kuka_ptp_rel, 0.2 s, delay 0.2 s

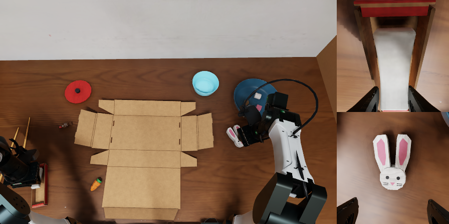R joints -18 100 75 -57 -6 -37, 331 -346 102, 16 5 -99, 32 -95 0, 66. L joints 42 106 67 -65 -6 31, 182 447 47, -25 -6 -97, 17 -98 2, 27. Camera 78 -32 896, 41 -2 -91, -2 -100 1

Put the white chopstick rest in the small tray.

R: GRIP(66.8)
L: PTP_REL {A1 -0.13, A2 0.60, A3 0.55, A4 -0.09, A5 0.02, A6 -0.08}
L: GRIP(0.0)
